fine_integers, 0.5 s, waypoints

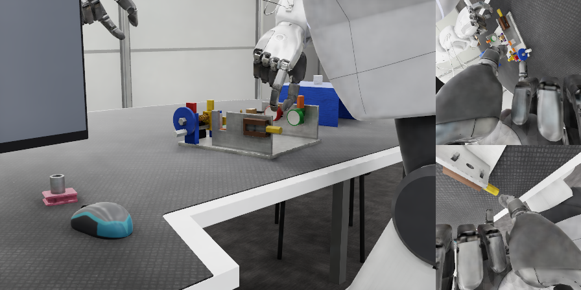R 244 52 112, 10 7 -99, -2 -100 -7, 26, tips -51 -79 195, -48 -112 195, -28 -79 94, -8 -80 88, 11 -86 81. L 412 305 268, -43 -49 -75, 87 0 -50, 34, tips -51 77 191, -49 121 192, -26 85 90, -5 87 85, 13 92 75. Camera -397 926 251, 67 -72 -20, -73 -68 0
24443,5164,11189,-30656,289,-1582,2558,-5104,-7920,19536,-4815,-11172,19502,-2813,-7878,9424,-754,-8028,8833,1133,-8634,8094,41237,30509,26800,-19347,-22153,11013,3367,-5061,7748,19112,-4930,12116,19200,-2647,8460,9034,-496,8710,8465,1267,9230,7514

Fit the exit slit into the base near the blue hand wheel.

24362,5039,13117,-30680,277,-1548,2817,-5088,-7952,19525,-4812,-11165,19500,-2806,-7866,9438,-754,-8029,8833,1133,-8634,8094,41227,30518,26790,-19341,-22147,11021,3668,-5050,7772,19105,-4918,12084,19193,-2647,8460,9035,-496,8710,8466,1267,9230,7514
